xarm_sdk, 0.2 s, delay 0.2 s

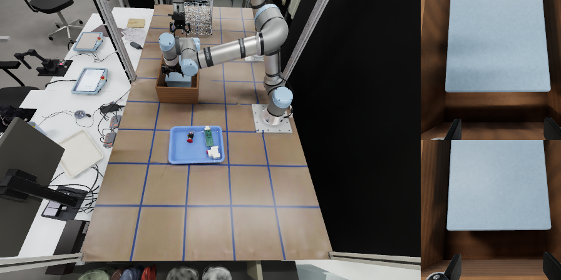R 654 -200 206, -1 33 -94, 100 1 0, 88. L 653 205 204, 0 -33 -95, -100 -1 0, 88. Camera 468 1133 999, -4 -50 -86, -100 0 4
right.set_servo_cartesian([653.6, -199.9, 206.3, -179.8, -19.3, 90.4])
right.set_gripper_position(850)
left.set_servo_cartesian([652.7, 205.5, 203.8, -179.9, -19.0, -89.6])
left.set_gripper_position(850)

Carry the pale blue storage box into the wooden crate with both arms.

finish()
